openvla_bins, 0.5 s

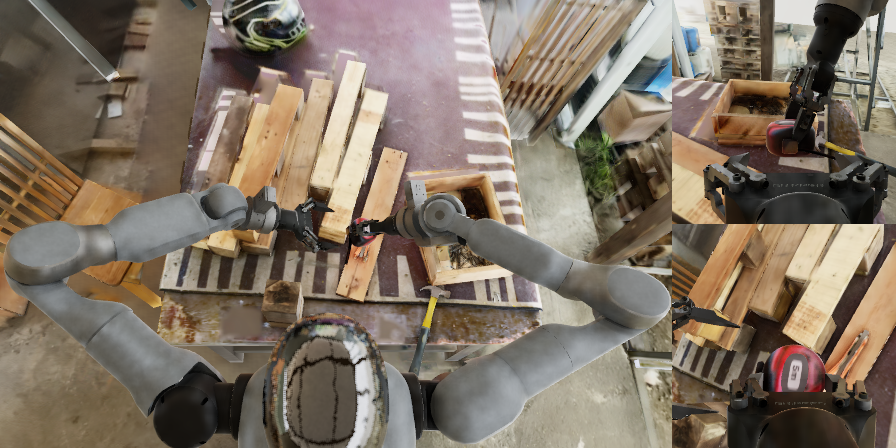R 70 19 1146, -49 12 86, 87 -3 50, 68. L 3 12 1110, 85 15 51, 13 87 -48, 101. Camera 1282, 1 -43 -90

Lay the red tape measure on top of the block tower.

128 128 128 128 128 128 128 165 135 150 130 126 129 255
